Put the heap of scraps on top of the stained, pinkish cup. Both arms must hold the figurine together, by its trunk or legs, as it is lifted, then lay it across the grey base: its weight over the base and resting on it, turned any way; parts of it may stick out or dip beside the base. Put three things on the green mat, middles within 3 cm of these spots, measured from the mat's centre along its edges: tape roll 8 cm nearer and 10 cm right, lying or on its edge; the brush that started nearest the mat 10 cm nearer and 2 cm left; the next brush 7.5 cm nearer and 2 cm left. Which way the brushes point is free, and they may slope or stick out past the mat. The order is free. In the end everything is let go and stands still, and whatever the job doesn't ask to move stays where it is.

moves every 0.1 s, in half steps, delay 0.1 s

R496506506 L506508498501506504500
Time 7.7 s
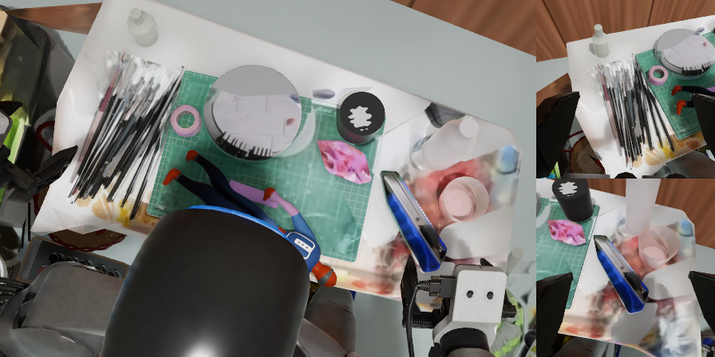C581 R554700260503560580600501495082e549652184 L440684296551560562579495439082e424681237

R490510514496498499500 L513514495505514507500
R485518518494498500500 L519522495508520510500
R481520518492498501500 L519522495509524512500
R481522518492498501490 L519524495509524512460e500490470
R478522516490498502490e532514531 L519524495509524512460e495484470
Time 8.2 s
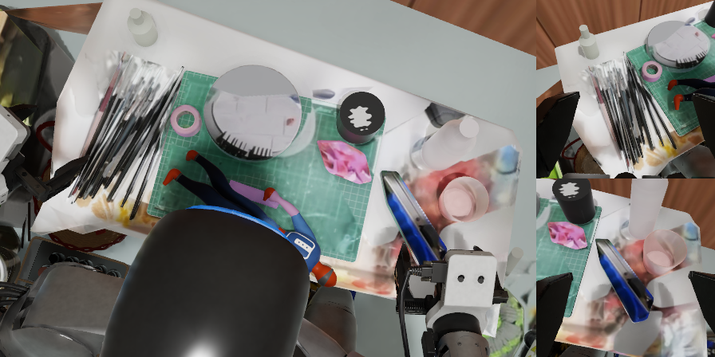C581 R553702264503561579600500496080e552655187 L443688295555561558572501431075e425683234

R478524516490498502494e531512533 L528522494508528510469
R478524515488498502500 L529518498512528509488
R479524514488498502500 L526522495510526509500
R481524513487498500500 L521524494509524512500
R481526513487498500500 L521524494509524512500e495490487
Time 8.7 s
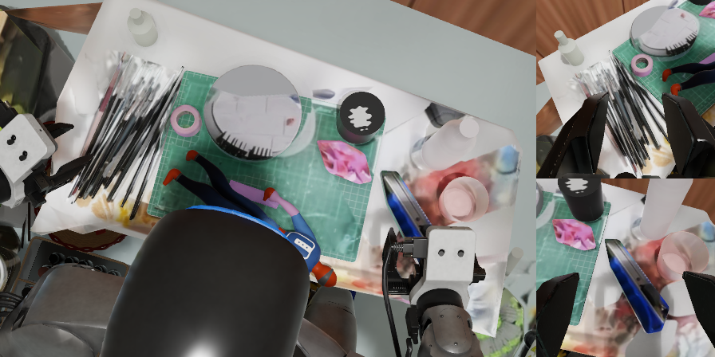C581 R548706269502565576600500498073e558660194 L448693293561562550558509419038e426681229

R481526513485496501500 L521524494509524512500e494488489
R481526513485496501500 L523524494509526512500
R481526513485496499500 L526522495510526511500
R481526513485498499500 L521524494509524512500
R481526511483496500500 L521524492509524512500
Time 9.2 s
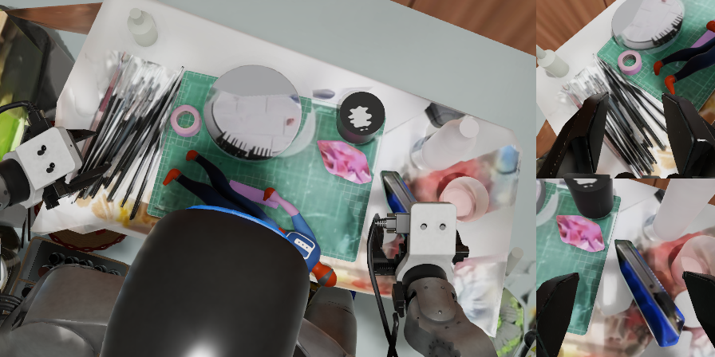C581 R545710274500571571600500500073e561667203 L452699292564564543541518411038e425680228

R481524511483496500500e510520545 L521524492509524512500
R481524513485496499500 L521524494510526511500
R481524513485496499500 L521526494509526512500
R481524513483496500500 L523524494509526512500
R482522515482494498500 L523524494509526512500
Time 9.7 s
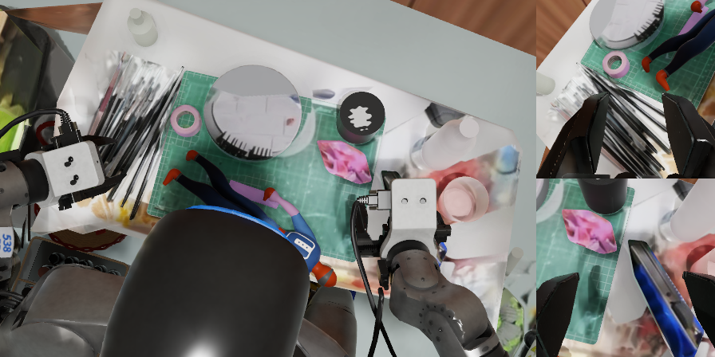C581 R541714278498577564600500503073e562672213 L457704290566567534523525406038e425680229

R482522515482494498500 L523522494510526511500
R484522514484494497500 L523524494510526511500
R485522516484496497500 L523522494510526511500
R485520518484496497500 L523522494510524511500
R485518518485496499500 L523522494510524509500
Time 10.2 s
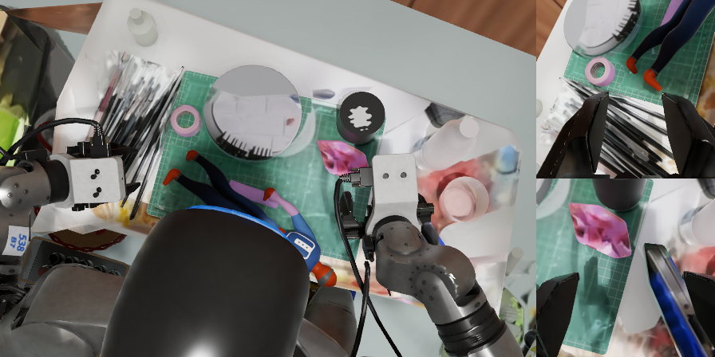C581 R536718283497583555600500506073e561677223 L461710288565571526504531405038e425681230

R491512510489496500500 L518514496506518506500
R493512509489496500500 L516512496506516506500
R490508514490496497500 L516512496506516506500
R489508517491496499500 L516514496506516506500
R490508514491496499500 L514512497506516506500
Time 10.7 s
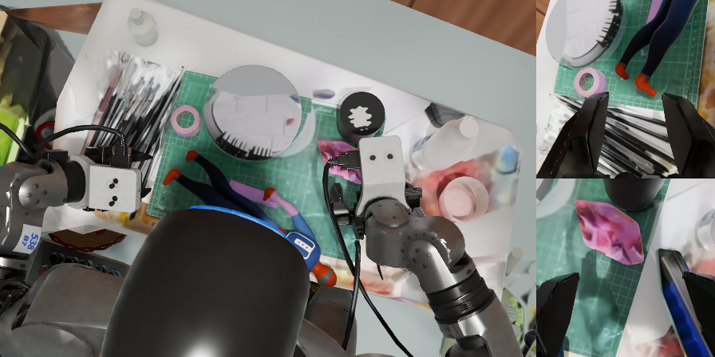C581 R533721285496588548600500509073e559679231 L464714287564574521490535407038e425682232

R495508515491496499500 L514510497506516506500
R493506515493496498500 L515510499506516506500
R494504513493496498500 L515508499506514504500
R494502513 L512508498505512502500
R494502513496498499500 L512506498505510502500
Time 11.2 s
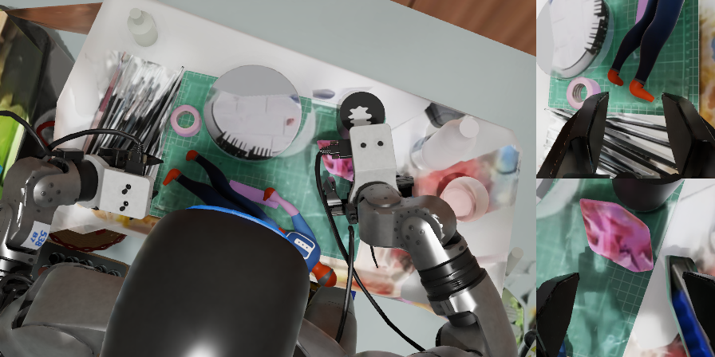C581 R532724287495591542599500511073e557679236 L466717286563576516480537409038e425682234

R494500513 L510506498505510502500
R495500515497498499500 L511504500503510503500
R497498514497496499500 L510504498503508503500
R496498512 L510502498503508503500
R497498510497498499500 L508502499505506502500
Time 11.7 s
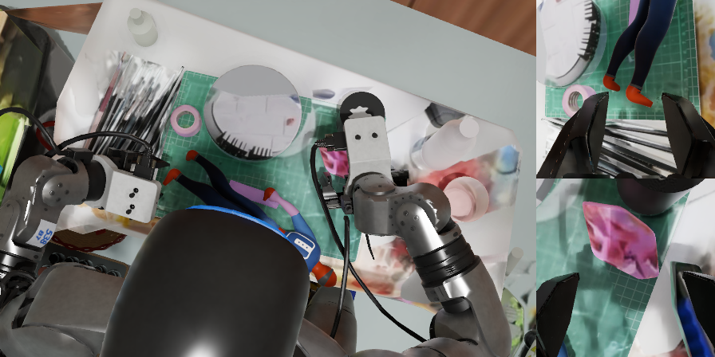C581 R531725289496592538599500511073e556679239 L468719286562577514474537411038e425683236

R493496511 L509500501504508501500
R496496512498498501500 L509500501504508501500
R496496512 L509502501504508501500
R497496514498496501500e488504515 L508502499505508502500
R493496515e486506516 L509502501505508502500
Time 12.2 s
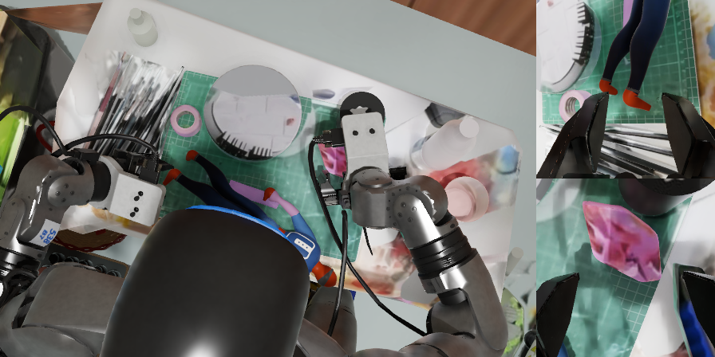C581 R530726289495593535599500512073e555679241 L469720285561578512469538413038e425683236

R498494518499498498500 L509502501505508502500
R504494516 L511502500504508501500
R499494515499498498500 L508502499503508501500
R498494513 L508500499503506501500
R498494511 L506496500
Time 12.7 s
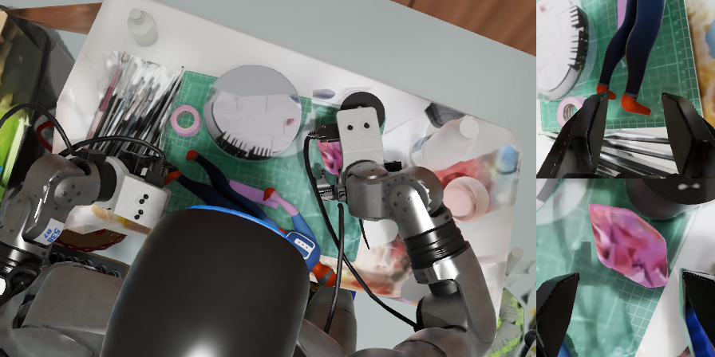C581 R529727291495594533599500513073e553680243 L470722285560579511465538415038e425683237

R497494510 L505496502
R497492510 L505494502
R500490511 L505494502
R500490511 L504494501
R500490511 L504496501
R500490511 L504496501
R500490511 L504494501
R500490511 L504494501
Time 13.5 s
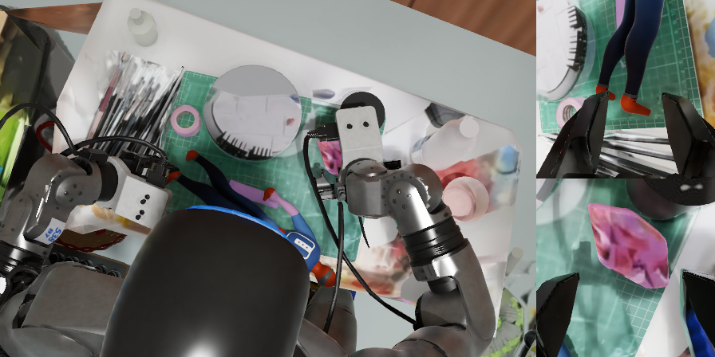C581 R529727291495595532599501513073e552680244 L470722285560579510464538415038e425683238

R501492508 L504494501
R499496504 L504494501
L504494501
L503496501
hold
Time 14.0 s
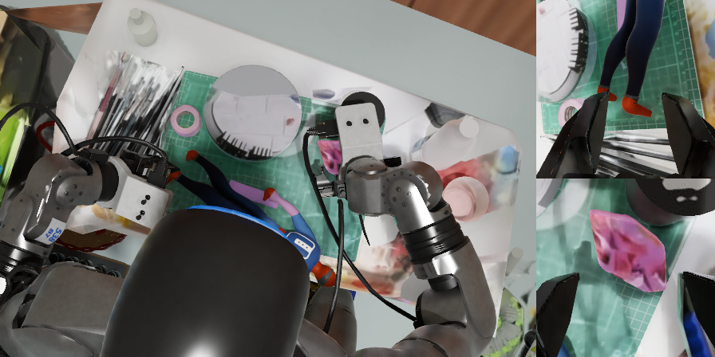C581 R529726292495594533599500514073e552680244 L470722285560579511464539415038e425683238

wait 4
R502504506502502499500
R501512508502504499500
R502520510
R499526509498506501500
R502528510
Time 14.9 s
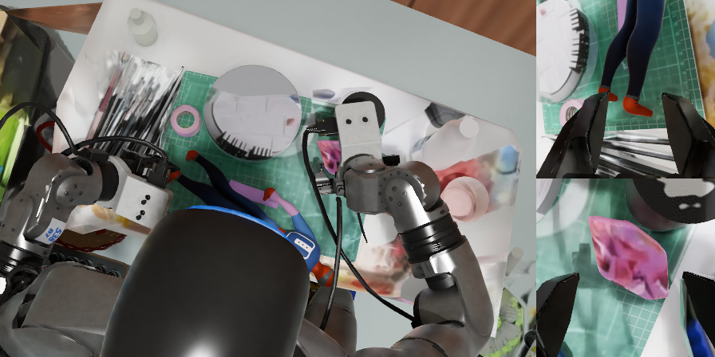C581 R529728293495594534599501512073e552680245 L470721285560579511463539416038e425683238

R502528510
R503526508
R499522504
R499516503
R499512503
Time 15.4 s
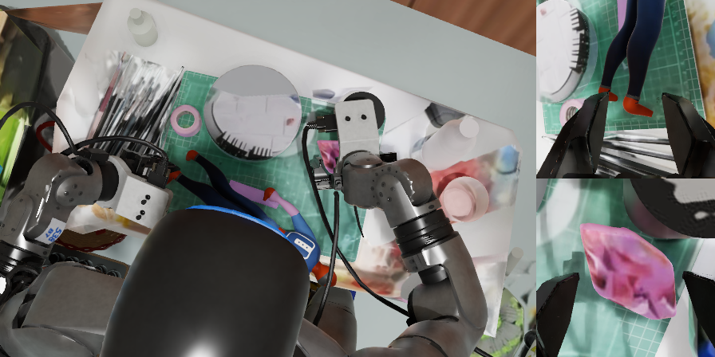C581 R529733295495594534599501511073e550681246 L470721285560579511463539416038e425683238

R501508502
R500506500
R500504500499500498466
R500502500499500498466
R500502500499500498479
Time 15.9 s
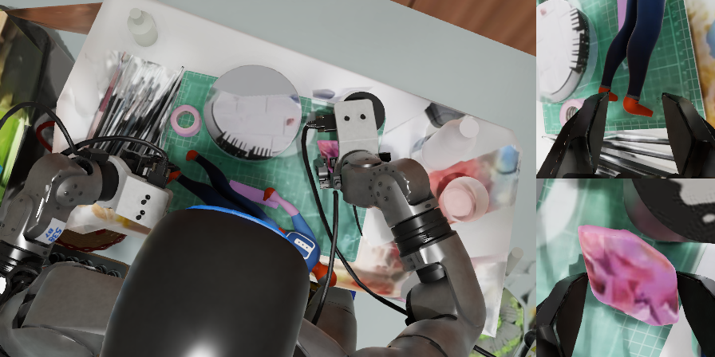C581 R529734295496594534599501511053e550681246 L470721285560579511463539416038e425683238

R502502499499500498493
R501502497499500498493
R501502497499500498493
R499496498
R499488498
R497480499
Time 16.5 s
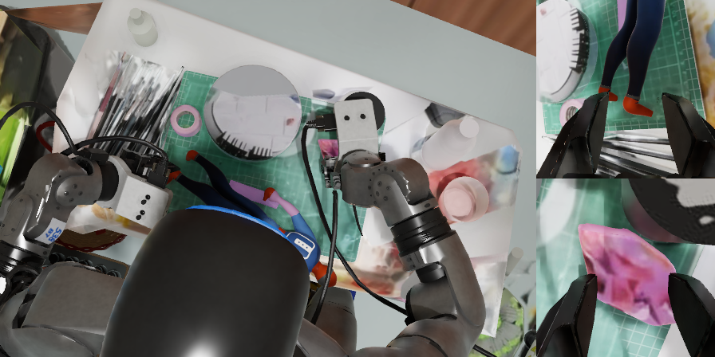C581 R529733295497594534599500510045e550681246 L470721285560579511463539416038e425683238

R498472501
R500468500
R499468498
R497466499
R499468498
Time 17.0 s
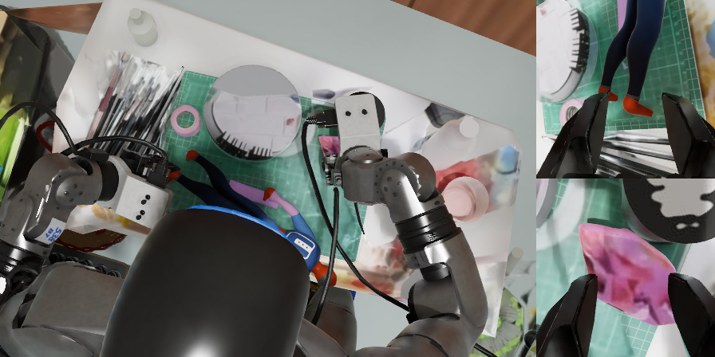C581 R529728295497594534599500510045e551680247 L470721285560579511463539416038e425683238

R499468498
R499468498501500502504
R498466501
R498466501
R497478499
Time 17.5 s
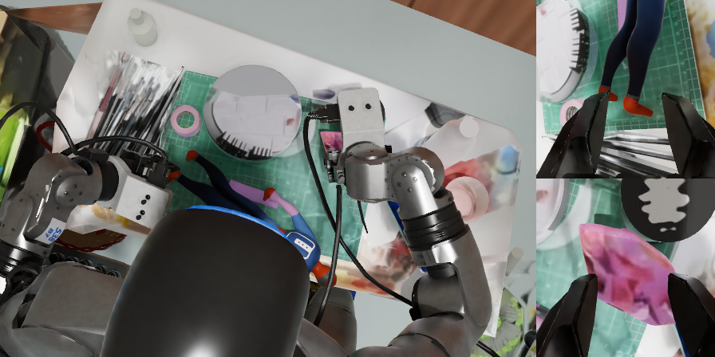C581 R529721296497594534599500510045e551679248 L470721285560579511463539416038e425683238

R499490498
hold
hold
hold
hold
R507500495
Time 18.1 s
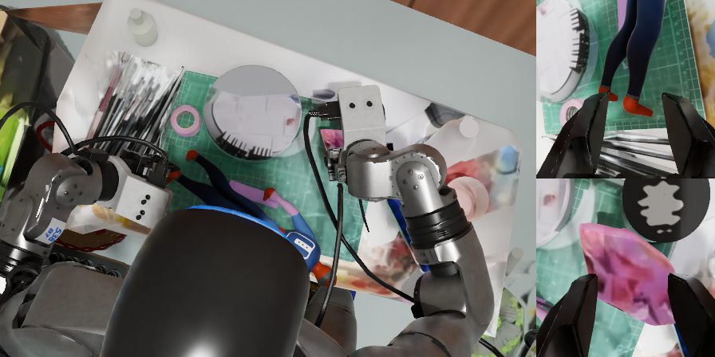C581 R529719295496594534599500511045e552678248 L470721285560579511463539416038e425683238

R516500490498498501500
R522500485
R523500481498496501500
R532500476500494500500
R543500472500492500500
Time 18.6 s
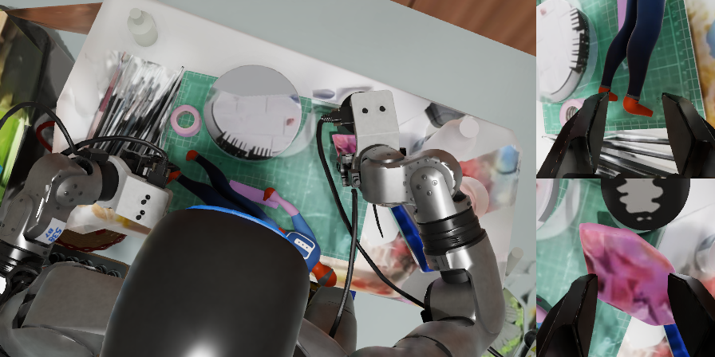C581 R533719293496594533599500512045e555677245 L470721285560579511463539416038e425683238

R552500468500492500500
R552498468500492500500
R544498474502494499500e536470464
R536498481e532470471
R527502486501496502500
